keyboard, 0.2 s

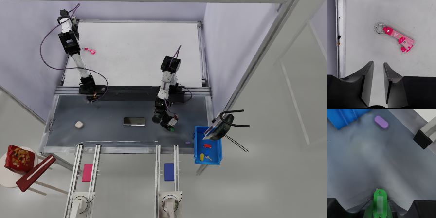R 48 1386 550, 52 71 -47, -67 0 -74, 22. L -693 1250 1262, -7 91 41, 98 0 18, 16. Camera 1406, 0 89 45, 100 0 0

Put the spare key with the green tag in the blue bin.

R> d2 r9 k2 q1 x22
